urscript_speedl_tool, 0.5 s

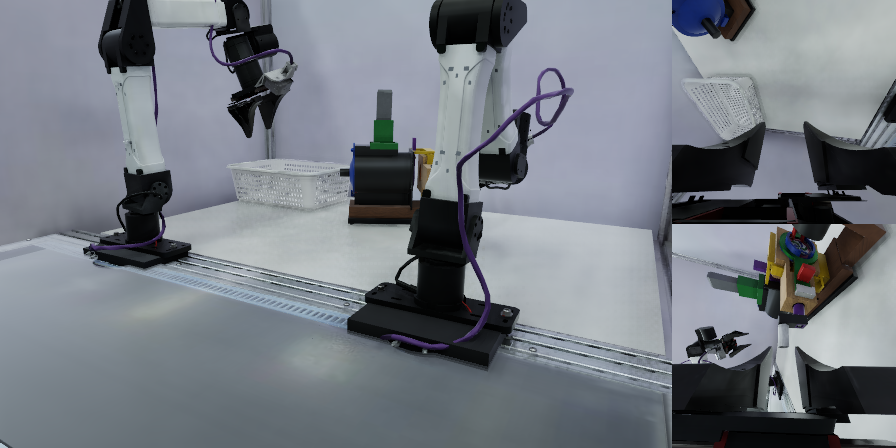R 222 133 1001, -27 11 96, 32 95 -3, 36. L -180 44 1151, 35 94 6, -59 27 -76, 61. Camera 284, 0 23 97, 100 0 0

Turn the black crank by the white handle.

speedl(in_tool([0.009, -0.001, 0.024, -0.01, 0.00, 0.00]), a=5) # right
rq_move(165) # right
speedl(in_tool([0.000, 0.000, 0.000, 0.00, 0.00, 0.00]), a=5) # left
rq_move(74) # left
